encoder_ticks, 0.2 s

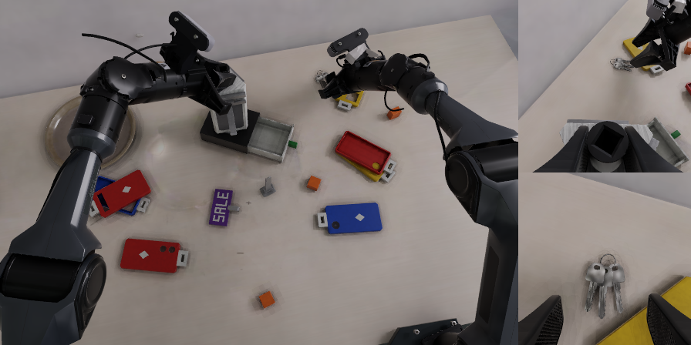R joints -10 137 -102 33 26 -47, 597 -272 51, 61 22 -76, 34 -94 0, 58. L joints -20 137 -127 -47 50 61, 539 -14 210, 39 -71 -59, -88 -48 -1, 24. Camera 116 11 764, 37 -8 -92, -21 -98 0
1934,3607,890,2419,2342,1510,58,1819,3611,606,1514,2622,2744,24

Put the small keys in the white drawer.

1941,3624,871,2404,2340,1531,58,1819,3611,606,1514,2622,2744,0
